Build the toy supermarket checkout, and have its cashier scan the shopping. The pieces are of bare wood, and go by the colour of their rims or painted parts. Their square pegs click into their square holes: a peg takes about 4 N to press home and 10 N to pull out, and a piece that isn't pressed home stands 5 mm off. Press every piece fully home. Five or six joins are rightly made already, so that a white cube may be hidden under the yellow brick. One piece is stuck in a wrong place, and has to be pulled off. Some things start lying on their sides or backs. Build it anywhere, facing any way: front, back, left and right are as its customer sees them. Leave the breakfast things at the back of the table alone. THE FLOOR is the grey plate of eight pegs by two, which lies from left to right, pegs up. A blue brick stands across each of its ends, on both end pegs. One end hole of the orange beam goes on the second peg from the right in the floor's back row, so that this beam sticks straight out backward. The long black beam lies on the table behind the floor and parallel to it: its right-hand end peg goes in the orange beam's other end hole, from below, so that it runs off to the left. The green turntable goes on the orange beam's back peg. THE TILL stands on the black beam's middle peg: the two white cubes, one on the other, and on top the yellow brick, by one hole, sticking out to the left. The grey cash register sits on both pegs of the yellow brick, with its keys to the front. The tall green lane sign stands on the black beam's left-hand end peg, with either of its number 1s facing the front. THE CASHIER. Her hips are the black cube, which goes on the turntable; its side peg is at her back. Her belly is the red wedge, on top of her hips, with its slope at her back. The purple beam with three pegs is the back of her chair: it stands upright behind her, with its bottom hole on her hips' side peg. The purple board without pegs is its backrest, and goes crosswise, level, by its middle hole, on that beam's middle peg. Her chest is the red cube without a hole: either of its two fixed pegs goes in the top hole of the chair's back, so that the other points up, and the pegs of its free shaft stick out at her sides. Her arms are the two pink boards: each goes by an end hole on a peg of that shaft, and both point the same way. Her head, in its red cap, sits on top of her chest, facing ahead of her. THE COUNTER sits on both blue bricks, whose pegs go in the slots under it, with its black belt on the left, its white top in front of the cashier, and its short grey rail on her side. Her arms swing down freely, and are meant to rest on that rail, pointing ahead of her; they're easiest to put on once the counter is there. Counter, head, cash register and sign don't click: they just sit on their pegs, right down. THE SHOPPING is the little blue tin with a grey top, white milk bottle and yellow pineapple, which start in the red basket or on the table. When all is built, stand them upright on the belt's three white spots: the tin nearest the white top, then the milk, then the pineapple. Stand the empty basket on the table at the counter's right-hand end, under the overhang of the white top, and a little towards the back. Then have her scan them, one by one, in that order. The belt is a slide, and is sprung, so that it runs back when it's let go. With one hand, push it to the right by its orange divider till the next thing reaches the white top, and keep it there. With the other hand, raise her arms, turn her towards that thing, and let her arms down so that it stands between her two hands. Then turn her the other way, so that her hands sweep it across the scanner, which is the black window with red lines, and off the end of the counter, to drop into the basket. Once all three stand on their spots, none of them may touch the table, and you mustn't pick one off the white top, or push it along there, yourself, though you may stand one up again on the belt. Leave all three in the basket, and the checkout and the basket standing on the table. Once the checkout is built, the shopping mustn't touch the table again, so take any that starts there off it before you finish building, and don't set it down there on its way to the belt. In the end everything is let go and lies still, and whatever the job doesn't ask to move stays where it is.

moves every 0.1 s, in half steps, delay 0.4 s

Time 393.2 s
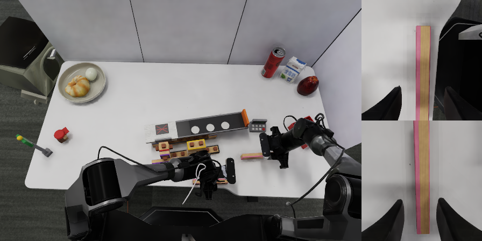C565 R577703310484599499495500600029 L522703286520598500504499400040

L508524500
L506520500
L504520500
L504522498
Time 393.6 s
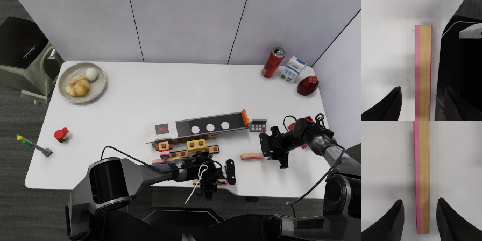C565 R577703310484599499495500600029 L523706286519598500504499400040

L504520498
L502516498
L500512498
L500510498
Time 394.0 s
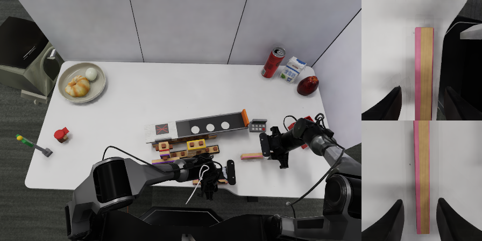C565 R577703310484599499495500600029 L524709286519598500504499400040

L500510498
L500510498498502500460
L500508498498500500460
L500504498498500500477
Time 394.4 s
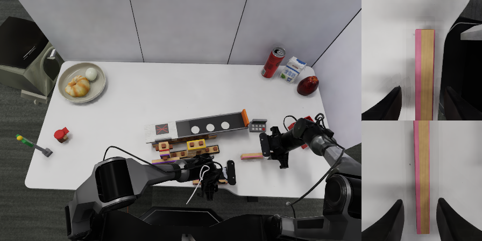C565 R577703310484599499495500600029 L524710286519598500504500400040

L500504500500500500485
L498504500500498500485
L500504500500498500485
hold
